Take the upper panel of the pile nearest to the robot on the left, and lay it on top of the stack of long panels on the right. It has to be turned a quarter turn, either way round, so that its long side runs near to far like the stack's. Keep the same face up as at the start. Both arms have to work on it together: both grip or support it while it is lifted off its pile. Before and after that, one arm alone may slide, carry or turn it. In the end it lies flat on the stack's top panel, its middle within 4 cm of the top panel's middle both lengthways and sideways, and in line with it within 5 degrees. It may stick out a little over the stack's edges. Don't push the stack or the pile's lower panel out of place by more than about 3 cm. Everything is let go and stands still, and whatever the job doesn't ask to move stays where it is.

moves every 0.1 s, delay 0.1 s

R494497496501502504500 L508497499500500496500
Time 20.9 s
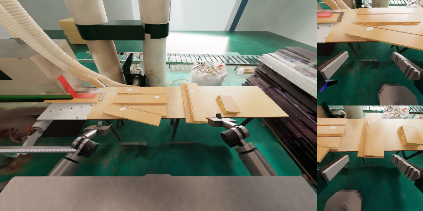C548 R607662366501567575600498500077e614629249 L393679359500565576600501499078e388632238 E500548

R488492494503503508500 L516495498501500493500
R480487488505506513493e498503482 L529491496501499488500
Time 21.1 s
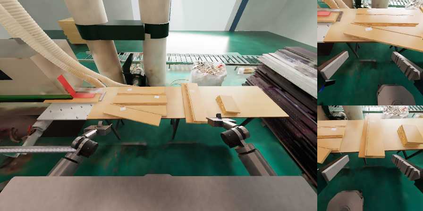C548 R605662365500566575600502498077e613629247 L395678359502565576600497500078e388632238 E500548

R473483483507509518493e491504474 L541488495501498483500
R470483480507509520492 L549486494502498478492
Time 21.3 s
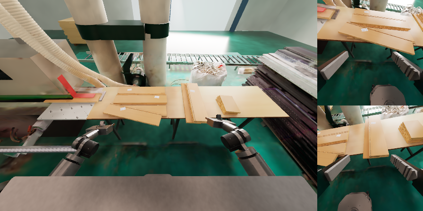C548 R599658361497561579598518490072e610630241 L405675358510563577598483502078e392632236 E500548

R468482479507510521493 L554483493503498476492
R468482478507510521492 L555483493502497476493
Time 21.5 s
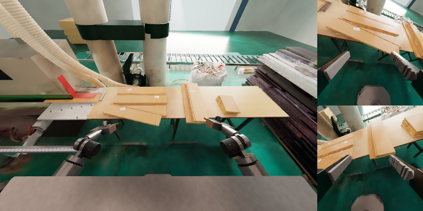C548 R593655357494558581594530485067e605631236 L414672357518560578595469502072e396632234 E500548

R468482478507510522493e471496463 L555483493502497476494
R468482478507510522492e472492463 L555483494502498476494e513499490
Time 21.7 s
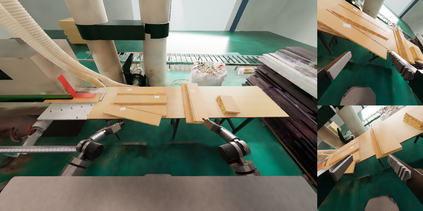C548 R585651351492551586583551478061e596630226 L429667356528552581585447504066e402632232 E500548

R469481478508509520493 L556483493502498475495e511499491
R469481479508510521492 L555483493503498476494
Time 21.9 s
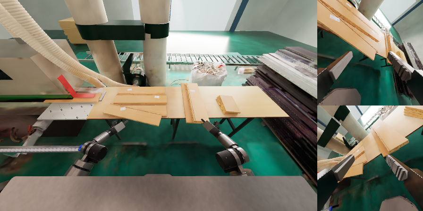C548 R580648347490546588575561476056e590628219 L438664356534546582576435505063e405632230 E500548

R469481479507511522493 L555482493503498476495
R469481478507510521492e497487469 L555482493502498476494
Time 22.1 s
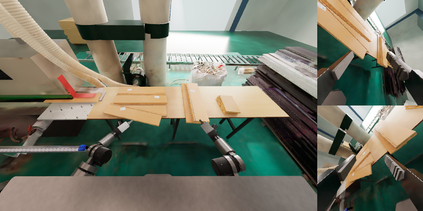C548 R573643343491540591561575474050e582624211 L450660354541537584562422504059e410631228 E500548

R469481478508509519493 L555482493502498476495
R469481478508510519492 L555482493502497475494
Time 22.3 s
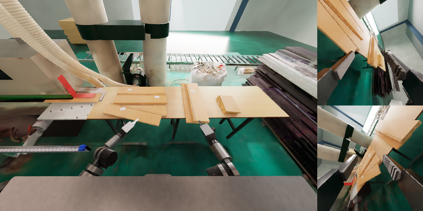C548 R566639337494532594541587473044e581621204 L465655353546525585542409503054e418630226 E500548

R466480477508510520493 L555482493502497475495
R465479476509510521492 L550483493503498479495
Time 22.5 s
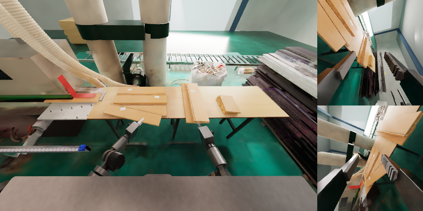C548 R562637334496529596531591474039e581619201 L474653352548517586527404503050e421629226 E500548

R461478474509510523494e522492501 L544482495502497481495
R466482477509509519500e521504506 L535488496500497483500
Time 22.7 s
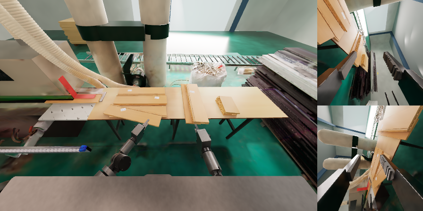C548 R556637330499524597516596476034e582619199 L484652351548507587513401501047e422629229 E500548

R478487484507506513500e512506508 L521494497500499490500
R492494494503502505500 L510497497500500496500
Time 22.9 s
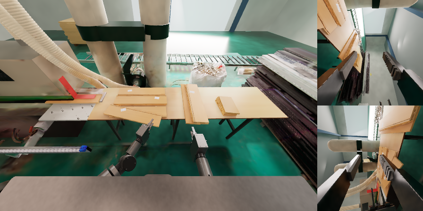C548 R549634325502519598502598481034e586620200 L491651351547502588502400501046e422629233 E500548

R499498500 L503499498
hold
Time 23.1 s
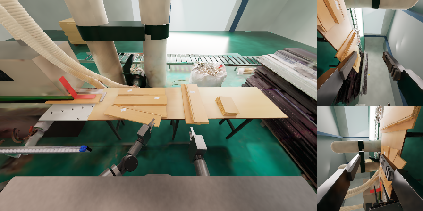C548 R548633324502517598499598483034e587621201 L492650351547501588499400501046e422629234 E500548

hold
L500501498
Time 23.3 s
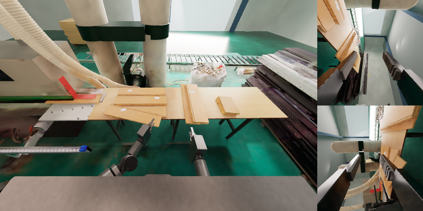C548 R548633324502517598499598483034e587621201 L492650351547501589499400501046e422629234 E500548

L500501498
hold
